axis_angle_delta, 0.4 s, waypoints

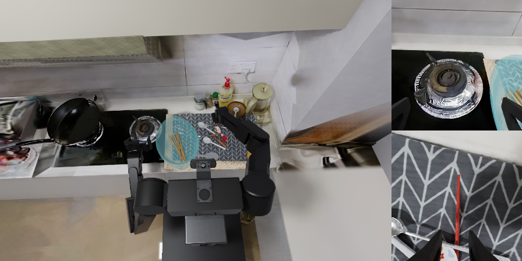R 592 -132 46, 21 4 -98, 18 -98 0, 27. L 401 347 199, 93 1 -37, 2 -100 3, 99. Camera -171 23 1298, 48 0 -88, -3 -100 -2

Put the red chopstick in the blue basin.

right position: 0.0 -0.2 -2.9; rotation: -0.40 0.92 -0.04 0.2; gripper: 2.8
left position: 0.0 0.0 0.0
